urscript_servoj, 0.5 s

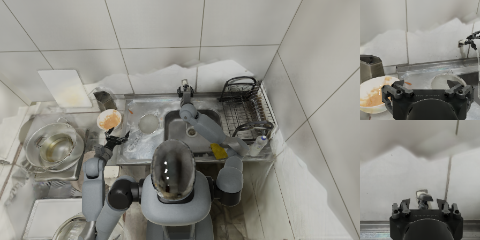R joints -15 69 -21 101 75 -34 68, 701 -69 341, 94 0 -33, -1 -100 -1, 65. L joints 108 -61 -75 -134 -42 34 25, 421 330 289, 92 -28 -26, -29 -96 1, 102. Camera -193 -18 1344, 53 -1 -85, -3 -100 -1
servoj([-0.2653, 1.2063, -0.3665, 1.7553, 1.3068, -0.5984, 1.1837]) # right
rq_move(92) # right
servoj([1.8891, -1.0728, -1.3122, -2.3451, -0.7387, 0.5989, 0.4292]) # left
rq_move(0) # left

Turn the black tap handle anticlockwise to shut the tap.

servoj([-0.2275, 1.1961, -0.4045, 1.7043, 1.3144, -0.5669, 1.1536]) # right
rq_move(95) # right
